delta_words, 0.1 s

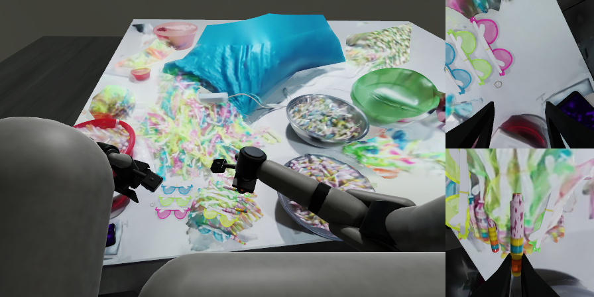R 65 617 413, -10 100 2, 27 0 96, 9. L -249 580 375, 15 99 -8, -44 -1 -90, 49. Base. Camera 757, 0 71 70, 100 0 0

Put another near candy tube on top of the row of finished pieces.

R left 29 down 3 near 3 tipnear 1 tipleft 1 close 6 L left 13 up 1 near 4 open 1 B500500499
